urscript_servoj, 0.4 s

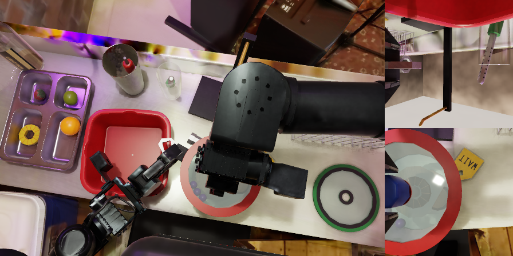R joints -83 -19 92 -112 25 -83 73, 235 -25 196, -1 1 -100, -100 8 1, 52. L joints 48 15 -4 -125 91 24 -18, 269 80 138, 80 -60 2, -1 2 100, 42. Camera 183 25 802, 22 4 -97, 17 -99 0
servoj([-1.4534, -0.3368, 1.6065, -1.9571, 0.4358, -1.4415, 1.2700]) # right
rq_move(130) # right
servoj([0.8362, 0.2675, -0.0638, -2.1899, 1.5841, 0.4253, -0.3127]) # left
rq_move(155) # left

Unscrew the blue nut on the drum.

servoj([-1.4965, -0.5329, 1.7162, -2.1795, 0.2621, -0.6374, 1.4249]) # right
rq_move(110) # right
servoj([0.8413, 0.2679, -0.0585, -2.1914, 1.5808, 0.4207, -0.3004]) # left
rq_move(255) # left
